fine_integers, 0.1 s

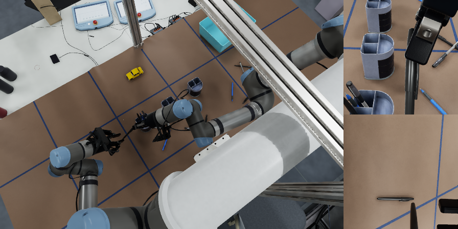R 383 323 310, 35 66 -66, 1 71 71, 8. L 390 418 275, -1 -71 -71, -100 2 0, 33. Camera 61 329 1361, 25 -17 -95, -56 -83 0
38332,32339,31019,2079,25899,10732,827,39024,41762,27546,17439,-17701,7188,3262

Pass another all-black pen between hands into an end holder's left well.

39793,32928,29424,1778,26394,9524,47,39033,41727,27562,17445,-17702,7200,3210
